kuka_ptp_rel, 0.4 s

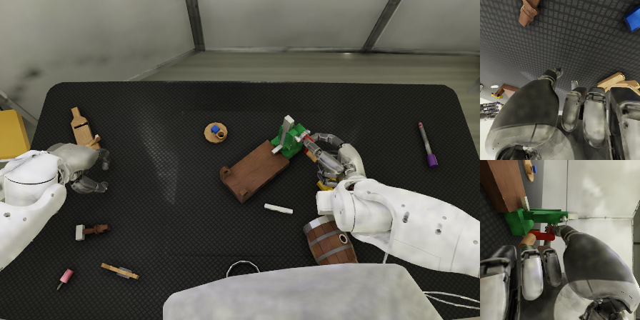R joints 74 -45 -16 93 9 -47 11, 551 -106 101, 61 77 -19, -51 57 65, 14, tips -37 -86 195, -35 -105 195, -18 -77 99, 1 -78 93, 19 -85 82. L joints 57 -69 14 84 -106 16 -6, 477 384 46, -2 -5 -100, 98 19 -3, 34, tips -48 77 197, -47 119 198, -21 74 101, -1 77 95, 18 83 84. Camera 176 52 786, 42 0 -91, 1 -100 0

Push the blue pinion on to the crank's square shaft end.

R: GRIP(0.0)
L: PTP_REL {A1 8.20, A2 -4.96, A3 -11.63, A4 2.25, A5 -11.14, A6 5.55, A7 -7.08}
L: GRIP(36.5)
